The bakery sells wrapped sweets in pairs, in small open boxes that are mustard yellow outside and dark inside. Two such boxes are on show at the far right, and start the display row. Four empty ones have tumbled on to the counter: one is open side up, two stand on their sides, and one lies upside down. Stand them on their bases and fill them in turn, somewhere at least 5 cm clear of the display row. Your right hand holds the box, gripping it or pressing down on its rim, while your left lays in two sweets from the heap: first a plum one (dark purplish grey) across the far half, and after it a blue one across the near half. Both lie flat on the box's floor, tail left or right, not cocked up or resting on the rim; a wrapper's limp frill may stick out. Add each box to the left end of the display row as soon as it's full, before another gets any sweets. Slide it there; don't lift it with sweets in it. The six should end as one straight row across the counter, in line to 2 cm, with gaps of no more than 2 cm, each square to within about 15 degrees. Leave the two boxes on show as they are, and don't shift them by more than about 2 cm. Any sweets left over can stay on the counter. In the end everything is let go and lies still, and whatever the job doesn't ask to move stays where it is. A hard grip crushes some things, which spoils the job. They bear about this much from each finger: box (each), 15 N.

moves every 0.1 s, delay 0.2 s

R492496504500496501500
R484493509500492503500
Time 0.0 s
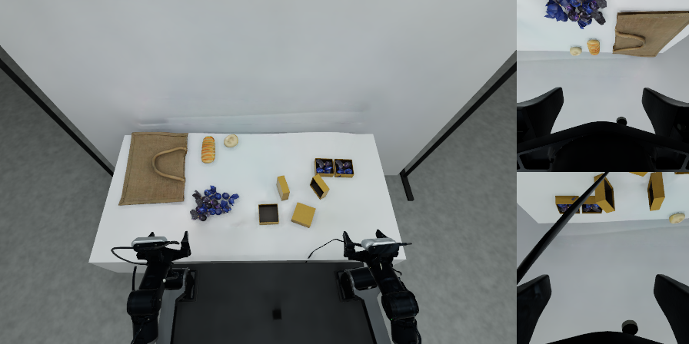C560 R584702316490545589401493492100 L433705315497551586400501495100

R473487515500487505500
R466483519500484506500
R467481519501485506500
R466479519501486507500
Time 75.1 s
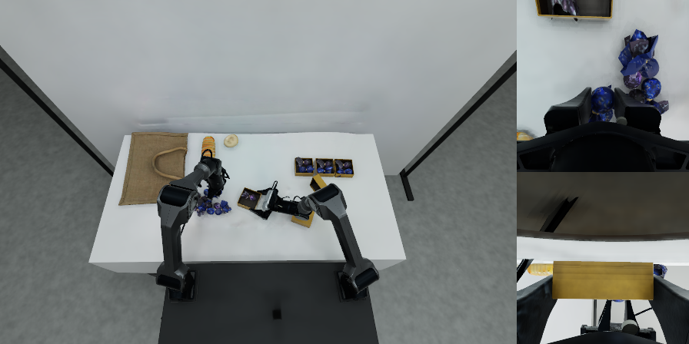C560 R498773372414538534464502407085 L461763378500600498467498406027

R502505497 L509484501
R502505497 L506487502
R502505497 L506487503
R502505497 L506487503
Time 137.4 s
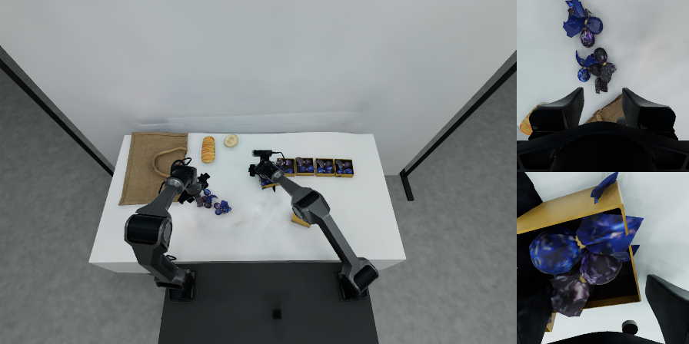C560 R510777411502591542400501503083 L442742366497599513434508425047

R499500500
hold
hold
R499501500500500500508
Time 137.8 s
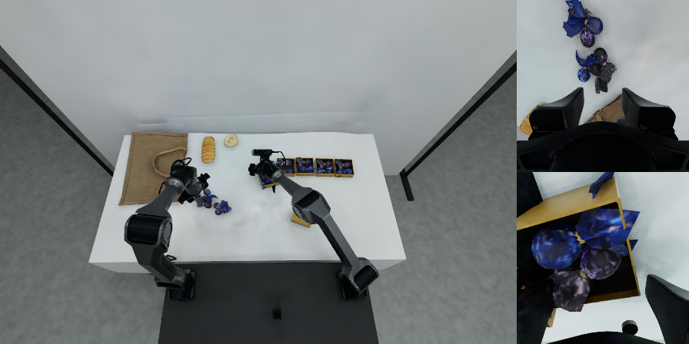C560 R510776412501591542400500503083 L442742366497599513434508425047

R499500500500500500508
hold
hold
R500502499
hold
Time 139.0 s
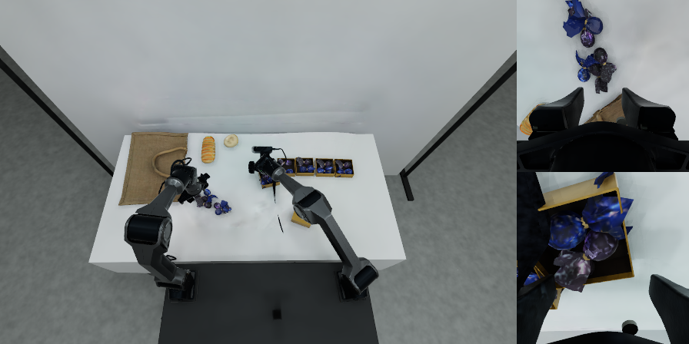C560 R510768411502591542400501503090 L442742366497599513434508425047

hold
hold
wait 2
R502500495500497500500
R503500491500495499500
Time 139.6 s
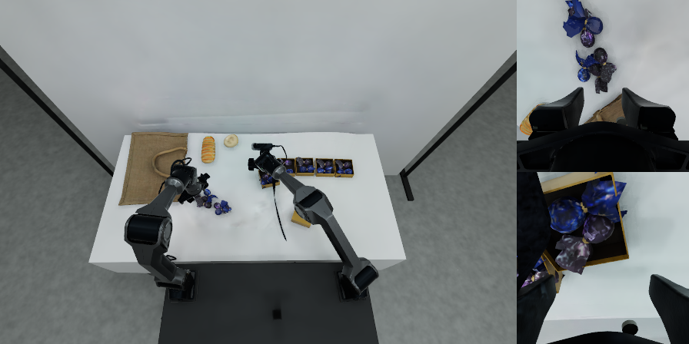C560 R510764412501590543400500503090 L442742366497599513434508425047

R506500483501490500506
R507500479502487500506
R505499484502488501500
R505499488502491501500
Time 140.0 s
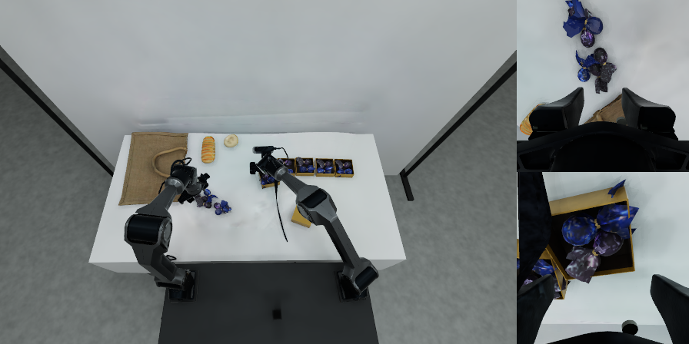C560 R512765406500591541400502496094 L442742366497599513434508425047

R505498490502493502500
R506499490502494502500
R505499491502495502500
R503499493502496501500
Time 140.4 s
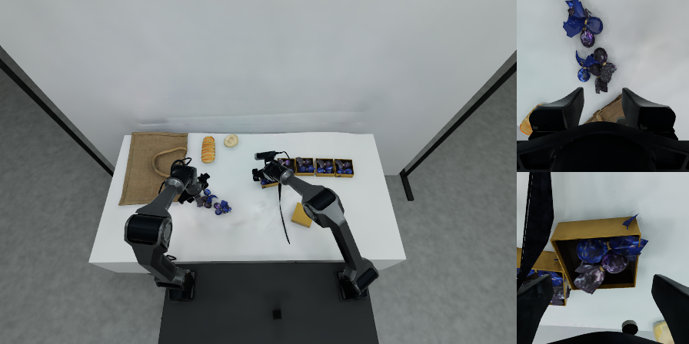C560 R515765400495591541401501485096 L442742366497599513434508425047

R502499495501497501500
R502499496501497501500
R503499495501497501500
R503500495501497501500
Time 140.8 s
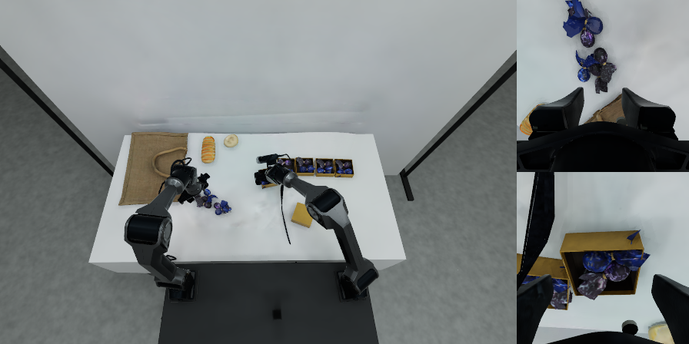C560 R516765397493591541402501482096 L442742366497599513434508425047

R502500498
hold
R499499502
R499499503
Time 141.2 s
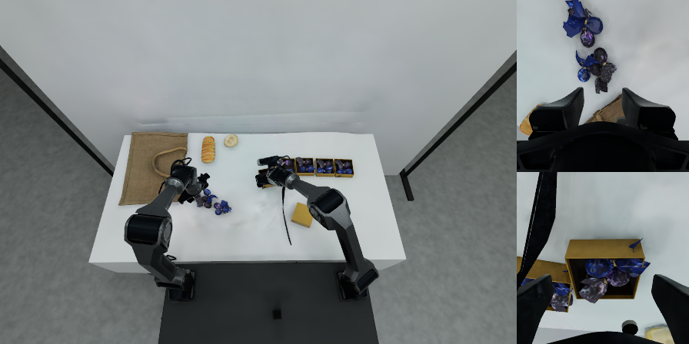C560 R518764395492591540402501478096 L442742366497599513434508425047

R499499502
hold
hold
hold
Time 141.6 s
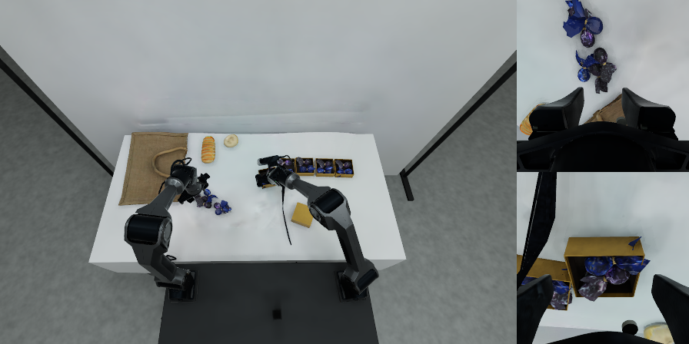C560 R517764395491591541402500478096 L442742366497599513434508425047

hold
R500508501
R500515503
R500525504
R500534505
R501531504
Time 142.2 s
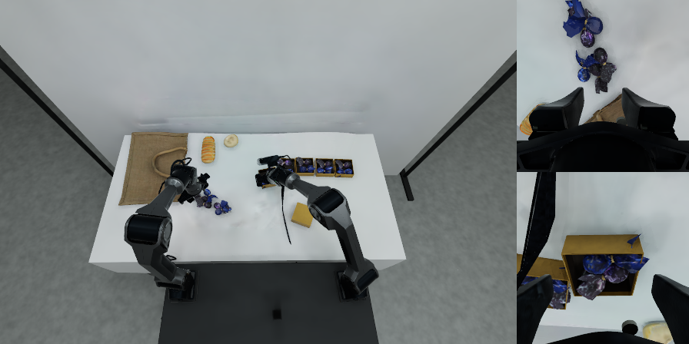C560 R517765396490590542402499478096 L442742366497599513434508425047

R500524505
R499512506
R499505506
R499502505502500500487
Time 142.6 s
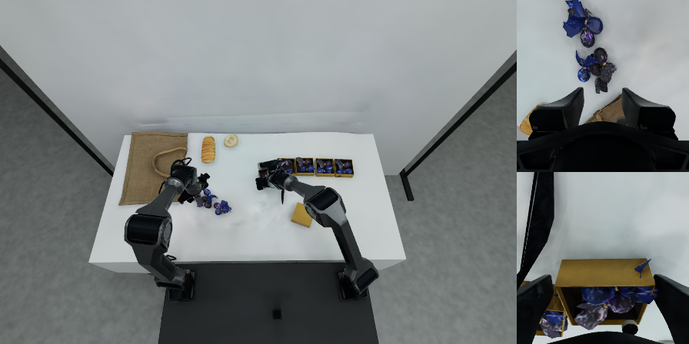C560 R517774396491591540402500478096 L442742366497599513434508425047

R499502504501500500487
R500502503501500500493
R500503502
R500503502
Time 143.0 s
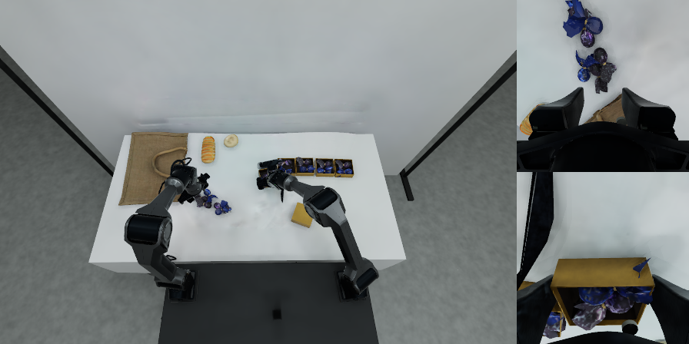C560 R517775397490591541402499478085 L442742366497599513434508425047

R500503502
R497503494500502499500
R494504486499503500500
R488504476499506500500
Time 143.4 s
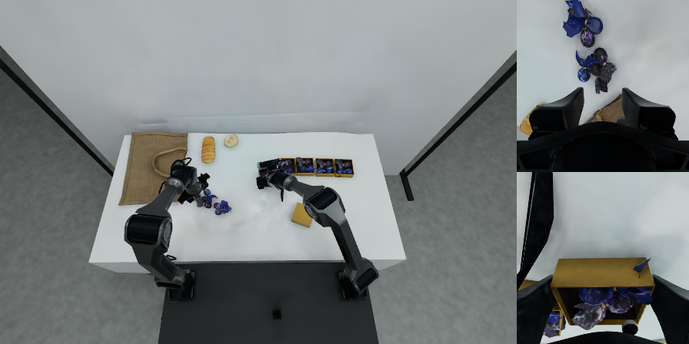C560 R517775397490590542402500478085 L442742366497599513434508425047

R484505466498508500500
R479505458497512500500
R478505454497514499500
R480504453497517499500
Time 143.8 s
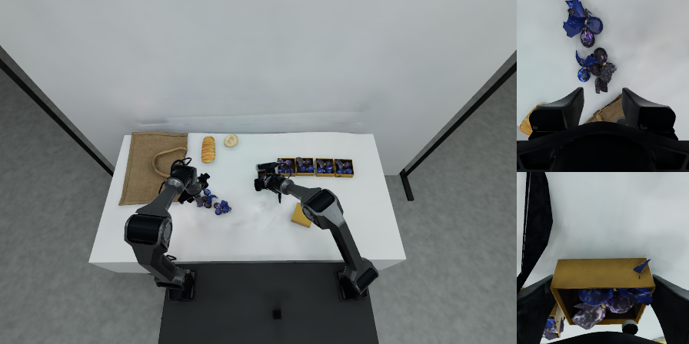C560 R515775395492590544401499484085 L442742366497599513434508425047

R482504453497518499500
R485504456497517498500
R488504462497515498500
R490503468498513498500
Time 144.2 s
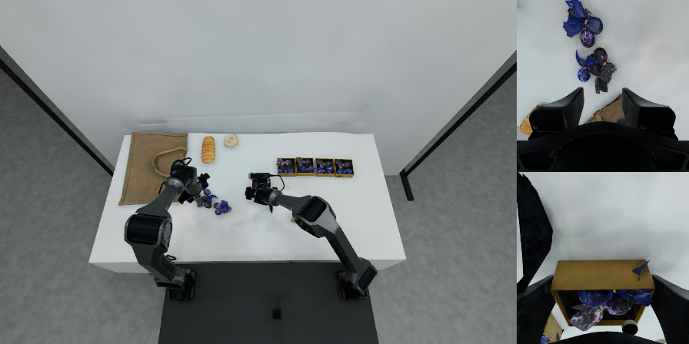C560 R506775381499590544400498503085 L442742366497599513434508425047

R495503479498508498500
R496503482499507498500
R497502483499506498500
R497502483499506499500
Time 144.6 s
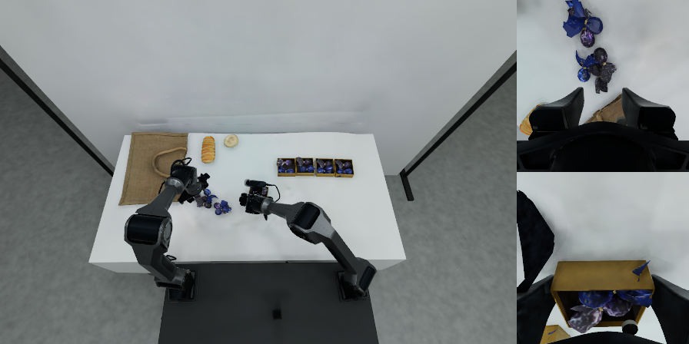C560 R502775373505590543401498515085 L442742366497599513434508425047

R496502484498505499500
R496502485498504498500
R497502485498504498500
R497502485498504499500
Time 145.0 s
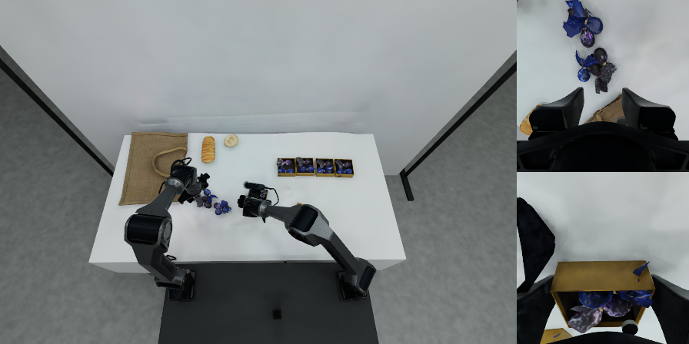C560 R500775370507590543402498520085 L442742366497599513434508425047

R497502485499504499500
R498502488499503499500
R500502490498502499500
R501501492
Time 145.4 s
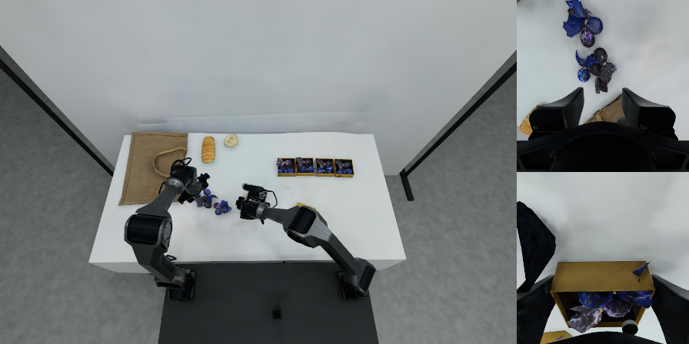C560 R499775368508590543403498522085 L442742366497599513434508425047

R501501493
R501502493
R502502493
R501501494
R501501495
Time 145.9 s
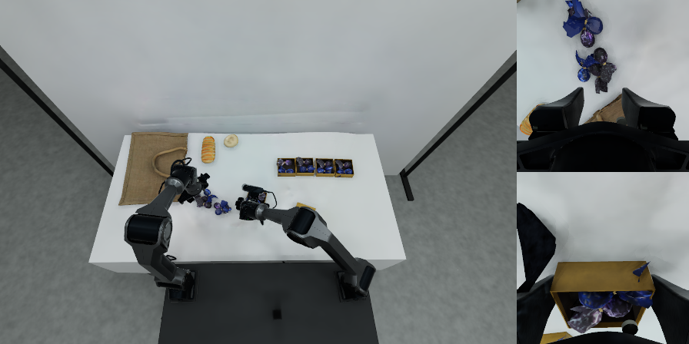C560 R499775367508590542403498524085 L442742366497599513434508425047

R501501496
R501501498
hold
hold
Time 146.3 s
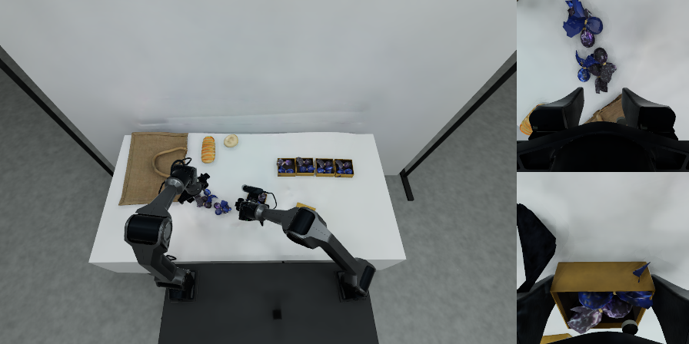C560 R499775366509591541403499525085 L442742366497599513434508425047

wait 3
R501501499500500499515
R501501499500500499515
R501500500501500500508
R500499502
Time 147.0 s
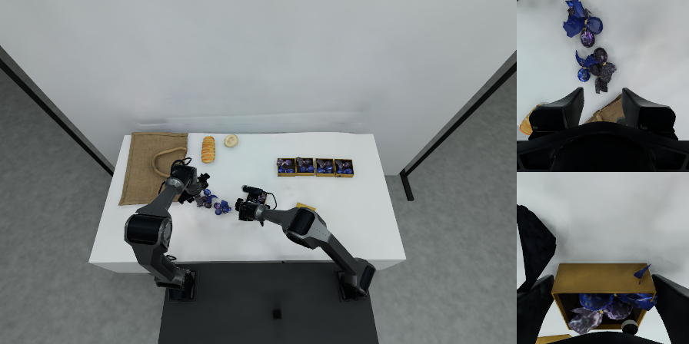C560 R499776365510591541403500524095 L442742366497599513434508425047

R500498503
R499497504
R499497503
R498498502
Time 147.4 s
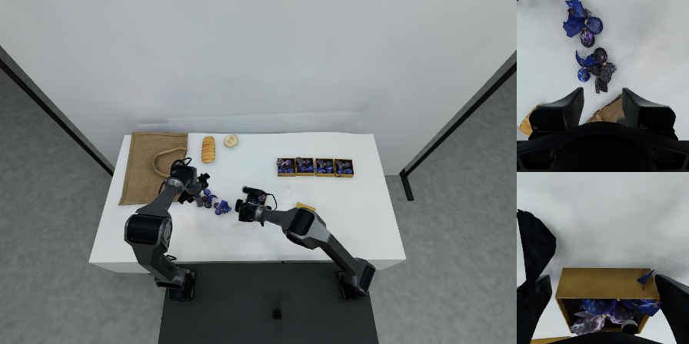C560 R499776364511591540403501524099 L442742366497599513434508425047

R498486500
R498475497
R500472500501492500500
R503475502501484500500
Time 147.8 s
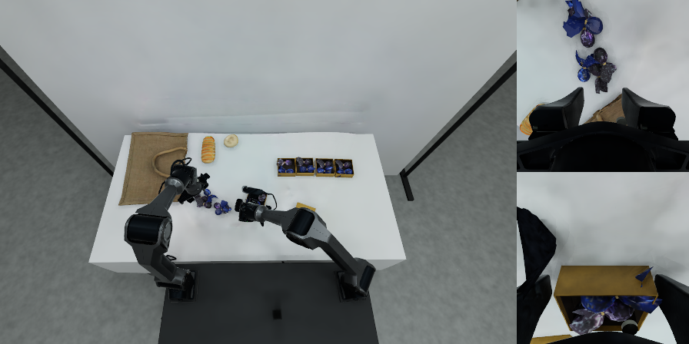C560 R499775365510590542403500524099 L442742366497599513434508425047

R505486502502478500500
R505493505502476501500
R505496507503475501500
R505496507504475502500
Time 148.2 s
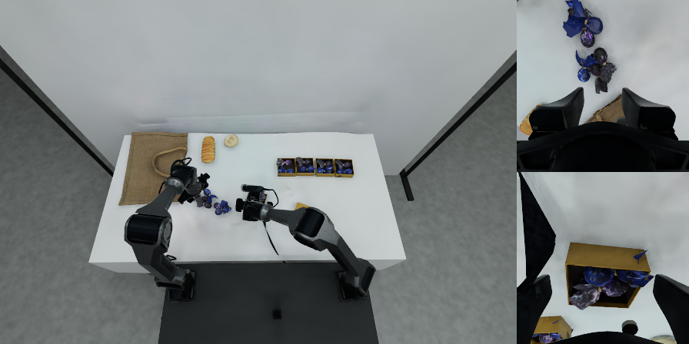C560 R500768364503590544400499508099 L442742366497599513434508425047

R504496506504474502500
R503496506505474503500
R503495506505474503500
R503495506505475504500
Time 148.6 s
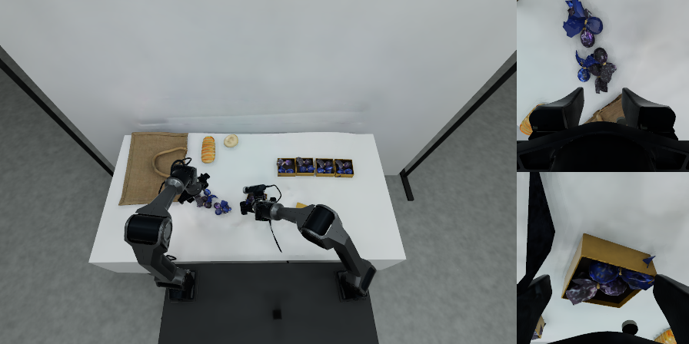C560 R502768365491589545401498484099 L442742366497599513434508425047

R503495506506475505500
R504495505507475505500
R504495505507475506500
R503494504507475506500
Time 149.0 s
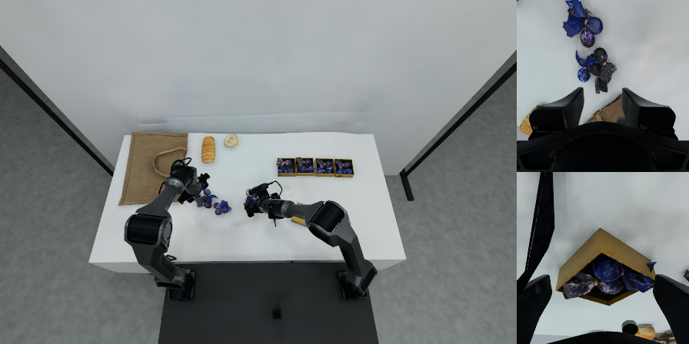C560 R504768367475587543410495457099 L442742366497599513434508425047

R503494504508475508500
R504494504509476508500
R504494505510477510500
R504494506510479511500
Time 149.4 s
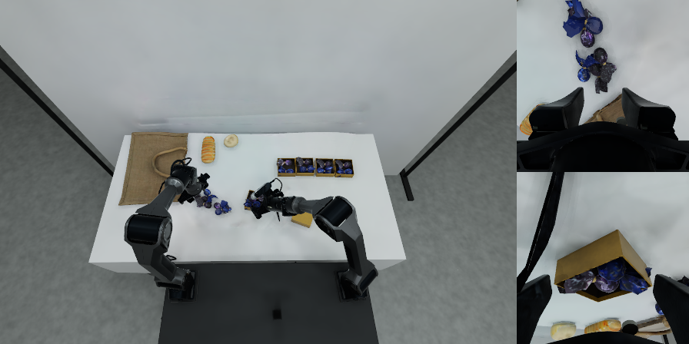C560 R506768367458582538426493433099 L442742366497599513434508425047

R504496505510479511500
R505499503510479511500
R506499502511480512500
R506498501511481513500
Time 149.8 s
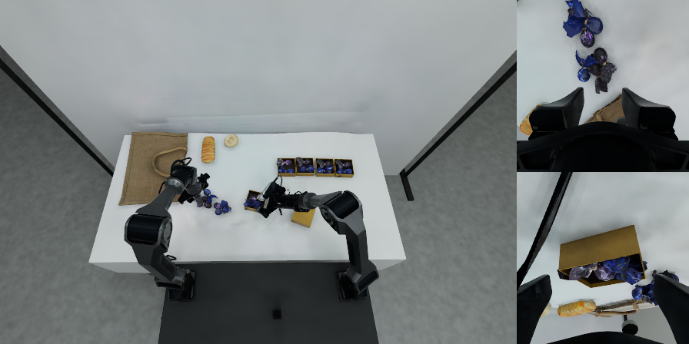C560 R507766369438571533448493415099 L442742366497599513434508425047

R504498500508486510500
R504497499507489509500
R505496499507490509500
R506495500508490510500
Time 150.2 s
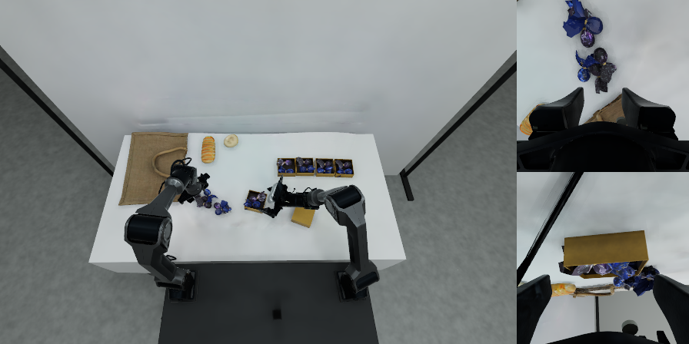C560 R509766370424560526465496406099 L442742366497599513434508425047

R505496501507493508500
R502497501504496505500
R500498502502498503500
R500499502
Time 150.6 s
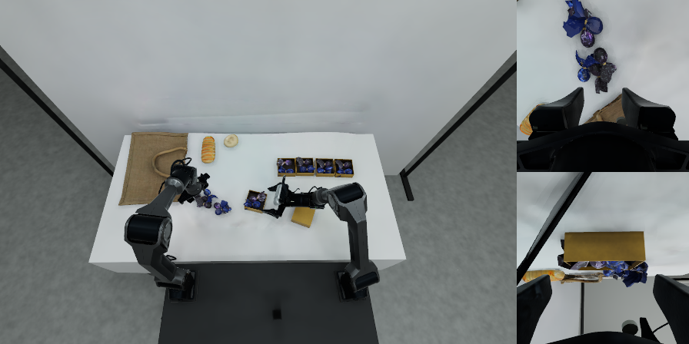C560 R511765369417551521475499403099 L442742366497599513434508425047

R500499503
R500499504
R500499504
R500498503
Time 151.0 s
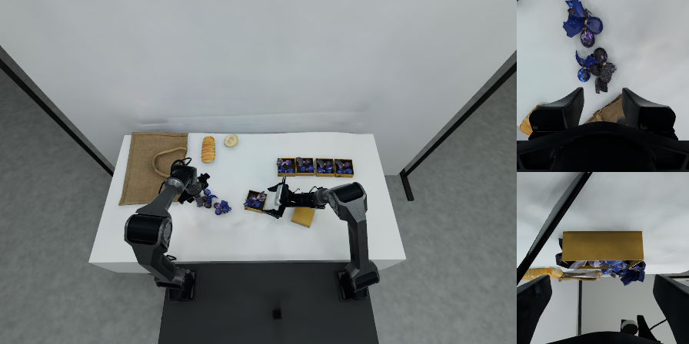C560 R511764369416550521476499403099 L442742366497599513434508425047

R500499502
hold
hold
hold
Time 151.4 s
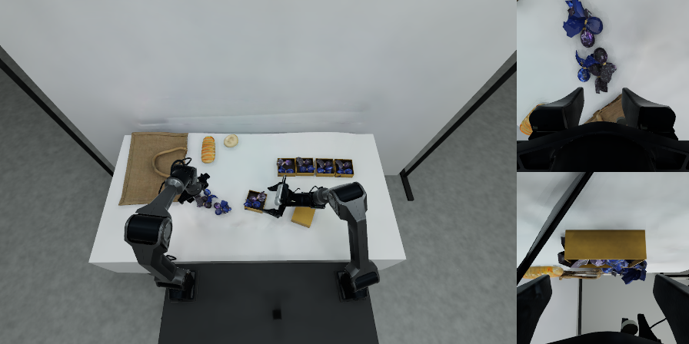C560 R511764369416549521476500403099 L442742366497599513434508425047

hold
R496507502 L509503503499496498508
R492514503500501500500 L518506506498493497508
R490520503 L531510509497488495512
R488522503 L540511512497485494508
R488520502 L541511511497484493500
R490515502 L542511510497484493505
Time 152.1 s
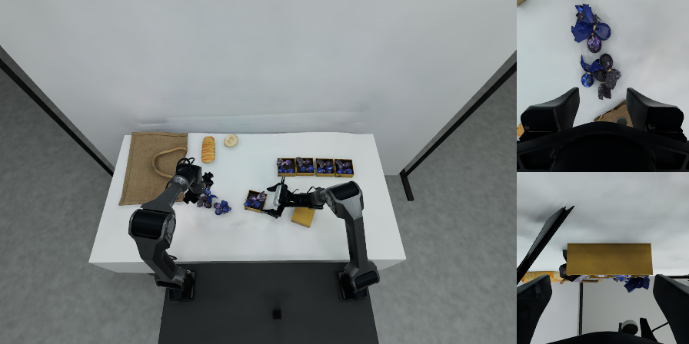C560 R510769371416550521475500403099 L448745368498599511440508421060

R492510502 L542512509496484494505
R493507502 L542512509496484494500
R494504501 L543512509496484494500
R496502500 L544512509496483493500
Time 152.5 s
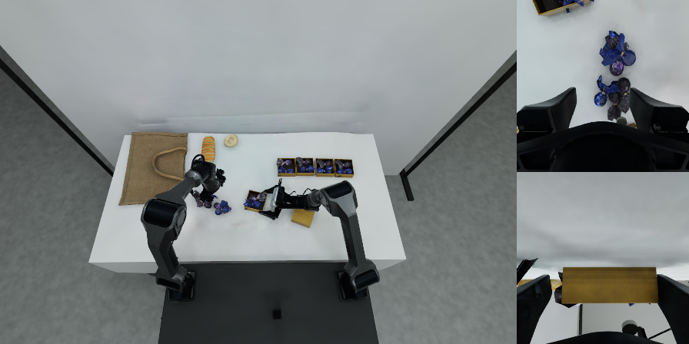C560 R507775371416550521475500403099 L460750372502600508455508411066

R497500499 L543511509496484493500
R497499499500501500484 L543511508495483493500
R497499499500501500484 L543511508495484494500
R497499499500501500492 L540511507496485494500
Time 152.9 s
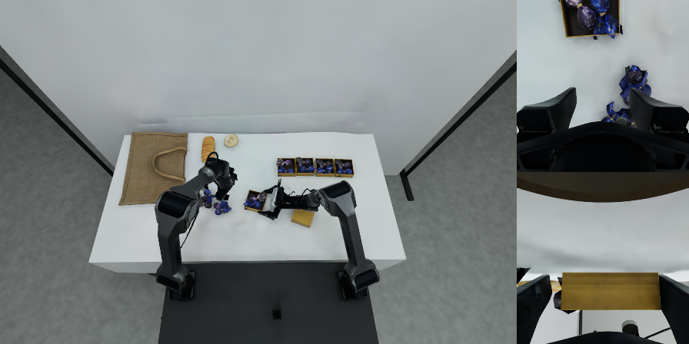C560 R507776371416550522475500403095 L473755375507600505471507404066

L529507504497489496500
L525505503497491496500
L523504503497491496500
L523503503497492496500
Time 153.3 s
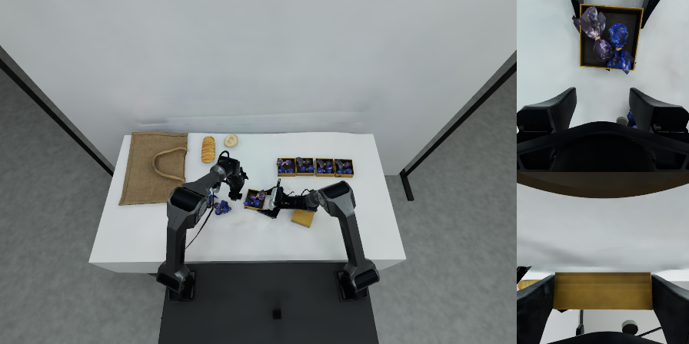C560 R506776371416549522474500403085 L484760378511599502486504401066

L520503501497493497500
L517502500498495497500
L515501500498495498500
L514500500498496498500
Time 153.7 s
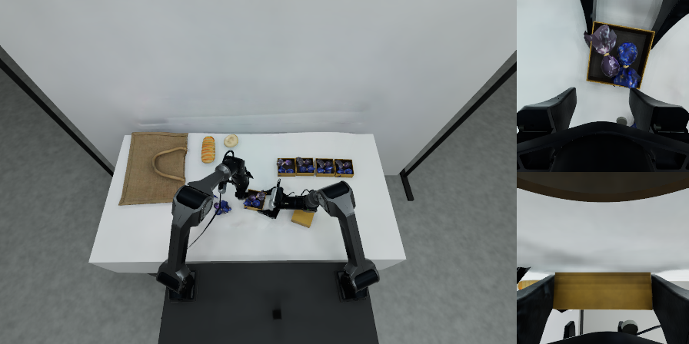C560 R506776371416549522474500403085 L489762379514599501494502400066

L514500501499496498500
L513500500499496498500
L512500500498497498500
L510499500499498498500
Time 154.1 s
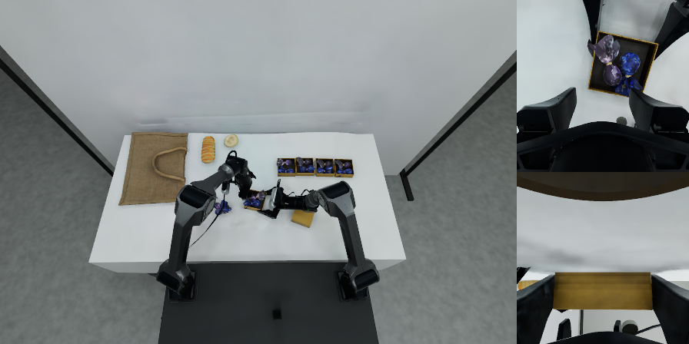C560 R506776371416549522474500403085 L492763379515599501498501400066

L507498500
L506497499
L505497499
L505497499
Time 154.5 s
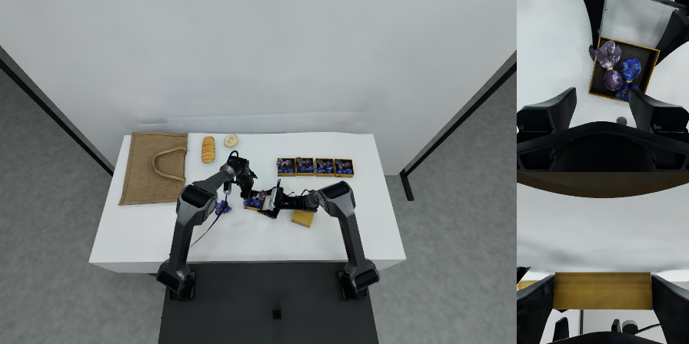C560 R506776371416550522474500403085 L494764380516599501500501400066

L505497499
L505497500
L503498500
hold
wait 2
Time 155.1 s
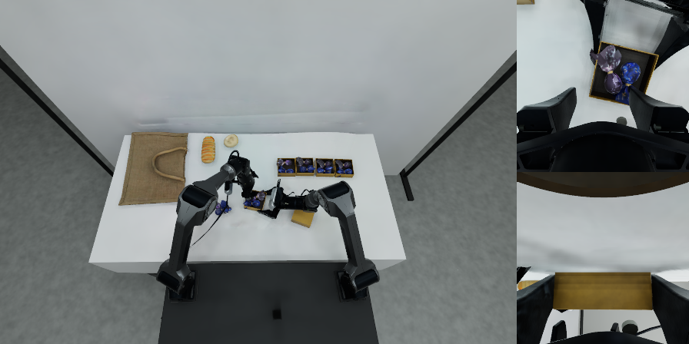C560 R506776371416550522474500403085 L495763380517599501500501400066

L499504500
L499506501500499500500
L499508502
L499509503500498500500
L499510503
L498510504501497500500
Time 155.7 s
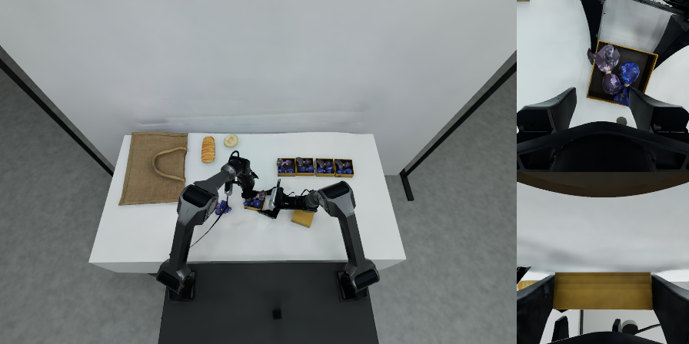C560 R506776371416550522474500403085 L495764379516599499500499400066

L498509505502498499500
L498509505
L497510504
L496512502
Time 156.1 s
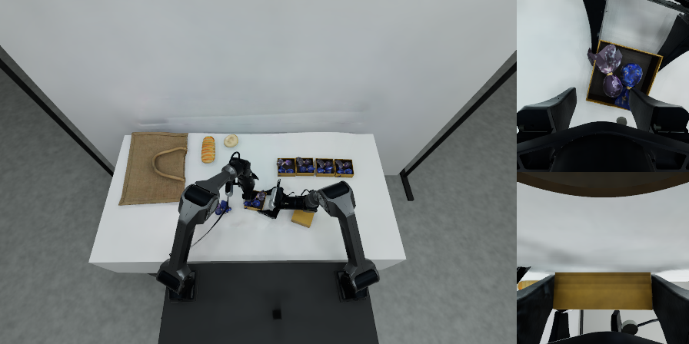C560 R506776371416550522474500403085 L495767380517599500502499400066

L496512501
L496512501500499500500
L496509501
L496509503
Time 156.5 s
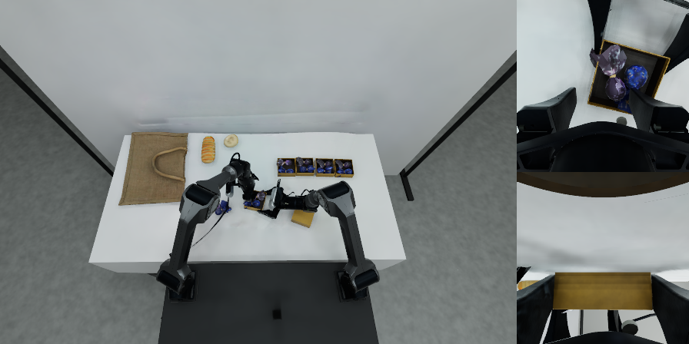C560 R506776371416550522474500403085 L496770380517599500503499400066

L496509504
L497508505
L498506508
L498505511
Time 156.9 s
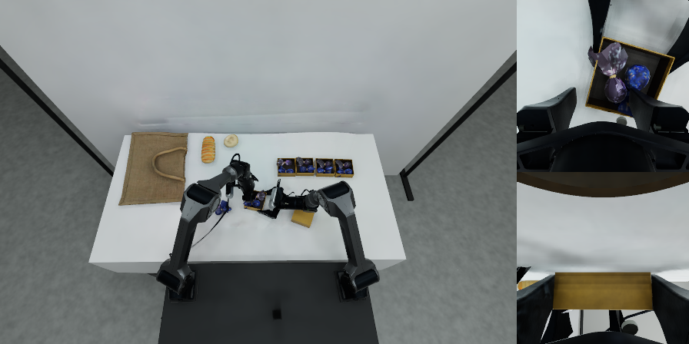C560 R506776371416550522474500403085 L495773380516599499504498400066

L498504509
L497503510
L498502511
L498500511
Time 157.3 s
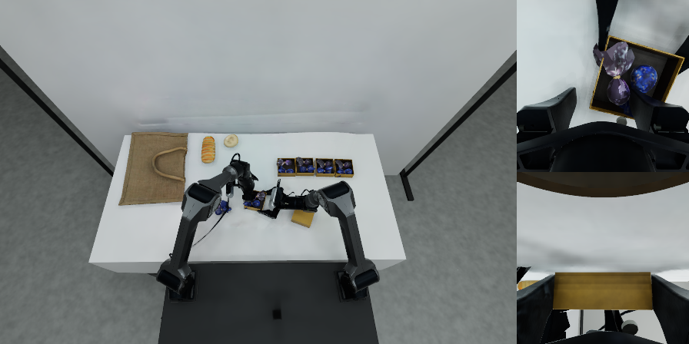C560 R506776371416550522474500403085 L495775381517599499504498400066

L497500507
L497500504
L497500502
L497500502
